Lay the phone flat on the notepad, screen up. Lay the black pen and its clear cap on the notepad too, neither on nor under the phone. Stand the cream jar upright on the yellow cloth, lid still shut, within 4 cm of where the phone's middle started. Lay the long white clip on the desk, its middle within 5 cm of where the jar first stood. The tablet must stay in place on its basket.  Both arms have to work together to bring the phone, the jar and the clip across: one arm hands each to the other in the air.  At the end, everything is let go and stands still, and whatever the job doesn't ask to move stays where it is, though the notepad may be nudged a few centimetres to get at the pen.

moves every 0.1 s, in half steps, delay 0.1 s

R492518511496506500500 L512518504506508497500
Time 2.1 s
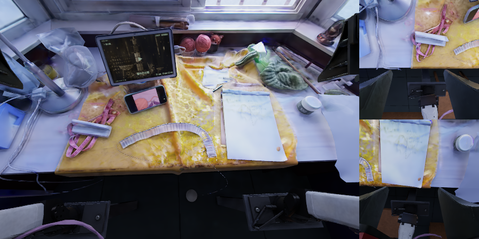C564 R591565311496588548600502505087 L405564302497589546600501503087

R483536523492512502500 L525536509512514491500
R464564549489524503500 L553568520526530482500
R449584568488536505500 L578584528539544474500
R435600583486548509500 L601606532546556466500
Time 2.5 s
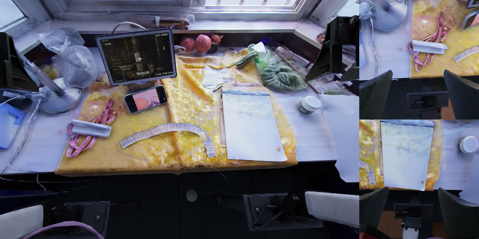C564 R586570316497589546600503501087 L407573307503583555600499497087

R430608587485560508500 L616618533548566462500
R426600599491566509491 L626634532546574461484
R425590605497568510491 L630642529543578462484
R426590608502568508481 L628632524543580466475
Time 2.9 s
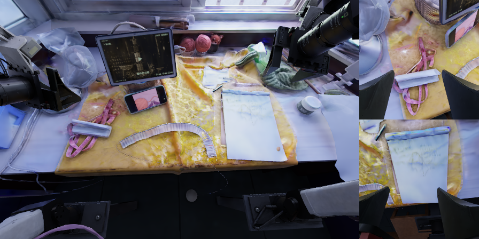C564 R573588331502592539597507479081 L420595318532560574594492466076

R427586610505568507486 L625624522542580468484
R428578609509566505475 L612598515525568466486
R431576606512564504483 L601574507507556463494
R436572602512560502473 L582538504494542460500
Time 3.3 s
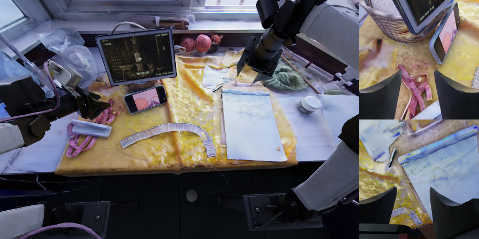C564 R559605347510594534587508451053 L435615327563535570576494435053

R439572596512558499482 L571520500483530459500
R454570577508548498482 L549504494482520470500
R467570557505540496492 L531490497488514480500
R485556535502528496495 L519478503498510487500
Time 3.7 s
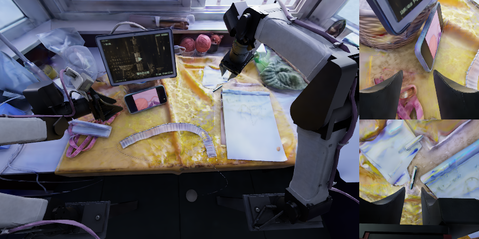C564 R549620359518593531573508432025 L443621327575528560565479427051

R498546524501518494500 L515478506502508492500
R503522515503510495500 L512482507503508495500
R501506514505506496500 L511484508503508495500
R501498514505504496500 L509486505502506496500
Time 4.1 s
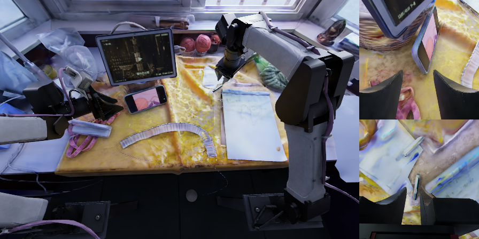C564 R548628361521594526568505426023 L445620327577526558563476426051

R501498514505504496500 L506492501
R501498514505504496500 L504496500
R502502513505504496500
R502502508
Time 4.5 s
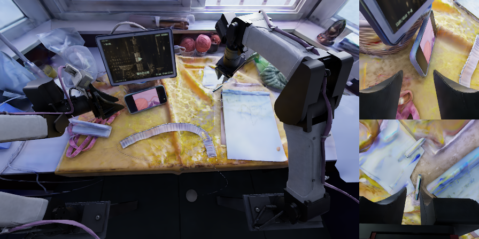C564 R548627362522594527567506426023 L446619327579524556561476425051

R500502504
R498500504
R496498503
hold
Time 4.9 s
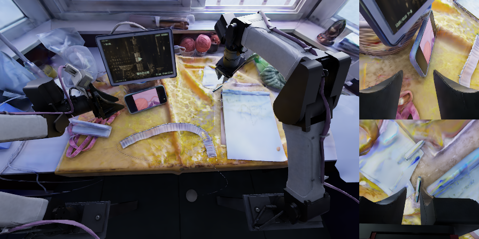C564 R548628362524593528566505425023 L446619327579524556561476425051

hold
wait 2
R497508496496504503500 L503500504497502496500
R494516490494508506500 L506502506495504493500
R494526485491510504500 L516506509490508485495
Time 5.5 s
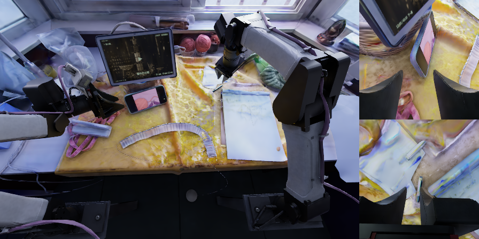C564 R548628363524593528565506425023 L446619328579524556561475425051

R497536480488510505500 L525508509486512476495
R497546480485506503500 L531508510479514471494
R497548480486502501500 L532510504474516468500
R497544480486500501500 L533510502474514472500
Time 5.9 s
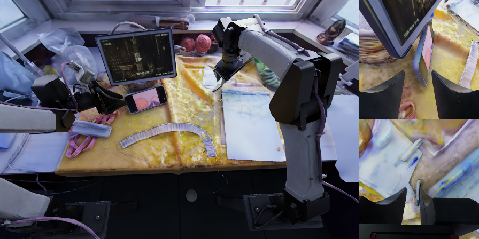C564 R548632362525594524562503422023 L449619332584517551554467423045

R498536483487500502500 L531512501476510478500
R498530483489500503500 L529512502480508482500
R498530483489500503500 L525512504484506484500
R500524484491500500500 L515510501486504488500
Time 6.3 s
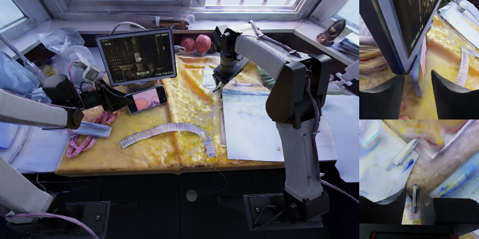C564 R548637361526594520562500421023 L454621333588512546546456423044

R503524486491500500500 L506508497488502493500
R503524486491500500477 L502504496493502496460
R503524486491500500477 L502502496496500498460
R500524487491500500492 L500504496496500498478
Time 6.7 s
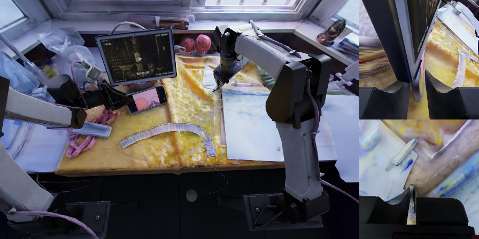C564 R549637361526594520562499421007 L455621333590510543542450424017

R500524487493500501494 L495508504497494501491
R499524488493500501494 L495508504499494502491
R500522487493500501494 L495508504499494502491
R496498491498500504494 L491498484499498497491
R491472495502500508494 L487488461500500496491
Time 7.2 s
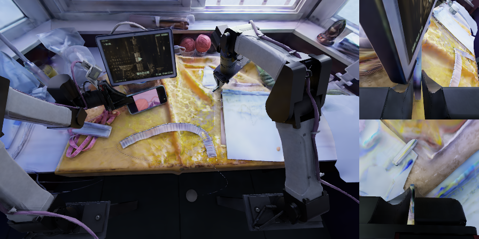C564 R549637361526594520562499421007 L456621332590509542540450423011

R491446500509500509494 L484468441498500492491
R489418503515500510494 L484448428496498491491
R513406489514500512494 L489422415490496490491
R538396475514500512494 L499400409488496489491
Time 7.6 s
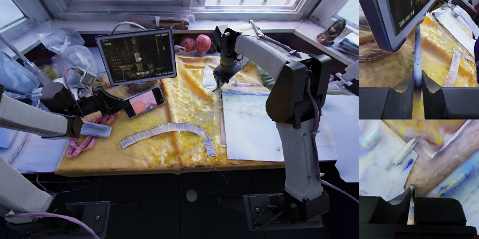C564 R548636360526595520562500421007 L453619326587509548545447428010

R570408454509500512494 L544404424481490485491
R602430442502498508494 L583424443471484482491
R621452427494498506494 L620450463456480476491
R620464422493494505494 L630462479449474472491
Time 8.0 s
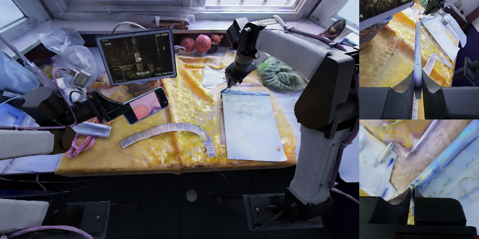C564 R559628353523595521560503420007 L462607315585510551545437437010

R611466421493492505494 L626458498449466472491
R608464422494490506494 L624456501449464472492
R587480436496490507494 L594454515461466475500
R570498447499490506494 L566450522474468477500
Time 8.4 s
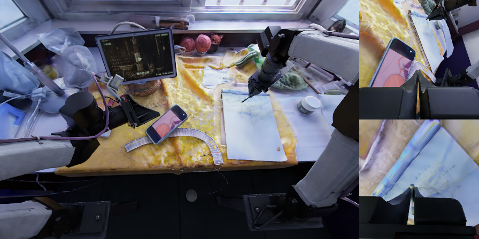C564 R579628341522597513558497419007 L486606310582518555543418463000

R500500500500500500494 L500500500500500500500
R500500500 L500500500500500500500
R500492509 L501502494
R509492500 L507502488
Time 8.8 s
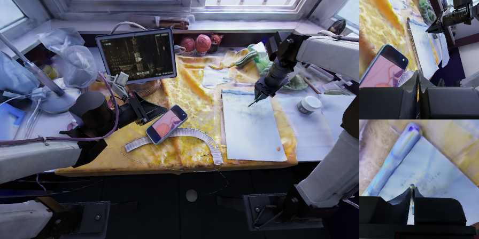C564 R583630338522597511559496419007 L490604312577518561543415470000

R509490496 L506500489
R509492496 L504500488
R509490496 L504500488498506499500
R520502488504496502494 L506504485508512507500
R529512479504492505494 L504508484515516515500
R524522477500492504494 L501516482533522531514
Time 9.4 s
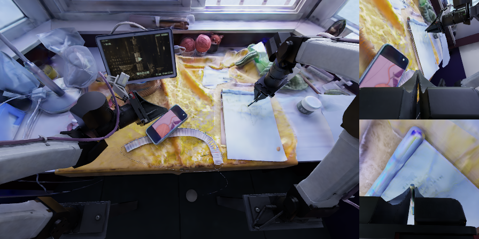C564 R584633339522597512558497419007 L490604312577519561545416469000

R510520482500492504494 L498520483547526544506
R504506488500492500494 L497514485558530548515
R503498490501494498494 L498504487563532548510
R503498490501496498517 L500494491560530540526
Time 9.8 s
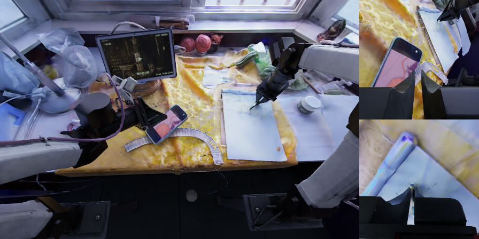C564 R586635338520597514560499420007 L489612309578528556557433453013

R503498490501496498517 L500486496555526532518
R504472497502496501513 L502484496547524526527
R506446501502496501500 L502482496542522523517
R485416506506496506500 L502484496537520520526
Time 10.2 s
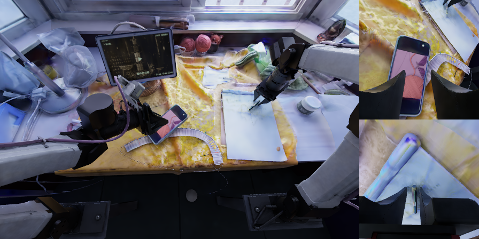C564 R586635337519597514560499420022 L488615309579530554562456435047

R463388526516494513500 L502482496535518519518
R411382534525492529500 L504484497533518518527
R366386537530492546500 L503488499533516518517
R336398534529490556515 L509502500527514513511
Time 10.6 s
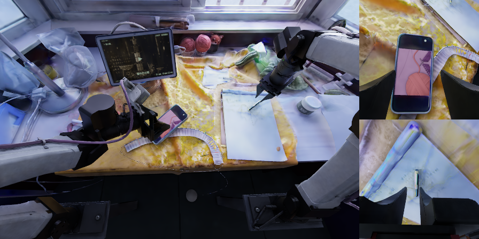C564 R581625338514598515561503421022 L487616308579533552561472426080

R330408528524490561515 L513516500520510509500
R349428523517492557524 L510520499511506506500
R368440522513492552516 L501520494503504506500
R386444518509492546525 L498508495
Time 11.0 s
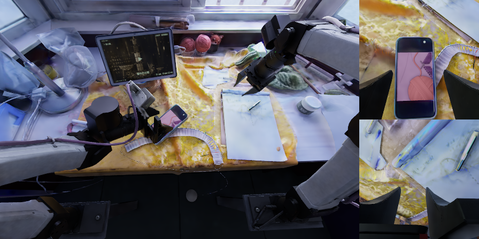C564 R558618342489597523562525425048 L489618309580531552559482421086

R394450515507492542517 L498504495
R397458506505492537524 L498504495
R397466497503492536515 L498504495
R406472476502494526511 L499504493
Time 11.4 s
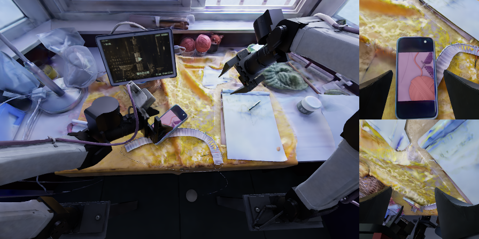C564 R544613344472592526558538428079 L489618309580531552558483421086

R416478457498496520500 L499504493
R432482445495498513500 L500502496
R445468450499500511500
R463456471504500509500
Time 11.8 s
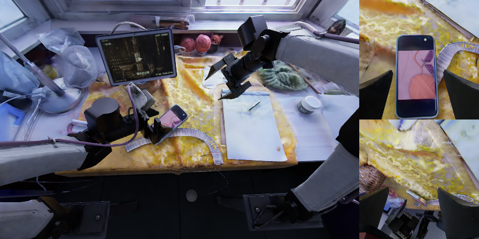C564 R532615339466591523557539428086 L489619308579532552558484420086

R477458483507500508500
R490466490505500507500
R491470491506498506500
R492472489506498506500
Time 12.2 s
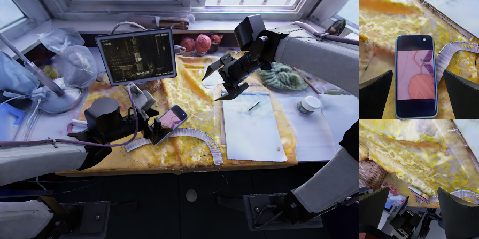C564 R529613337465591524556540428086 L489619308580531551558484420086

R492472489506498506500
R491474491504498505500
R491482495
R493494496
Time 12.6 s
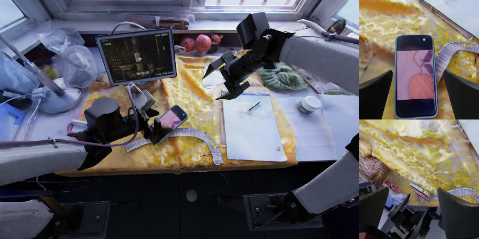C564 R529610337464590526556543429086 L489619308580531551558483420086

R496498498
hold
hold
hold
